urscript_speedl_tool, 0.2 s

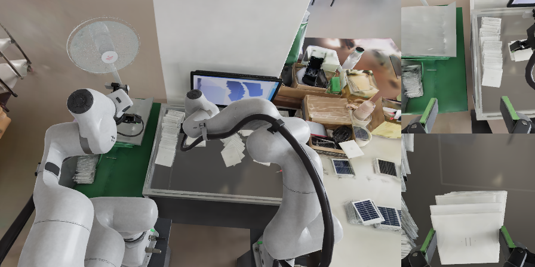R -5 1099 710, 0 100 1, 100 0 1, 89. L -280 762 562, 4 88 48, 100 0 -9, 91. Camera 1145, 2 83 55, 100 -3 0

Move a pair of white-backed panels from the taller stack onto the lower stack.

speedl(in_tool([-0.039, 0.145, -0.076, 0.03, 0.00, 0.85]), a=5) # right
rq_move(31) # right
speedl(in_tool([0.000, 0.000, 0.000, 0.00, 0.00, 0.00]), a=5) # left
rq_move(0) # left
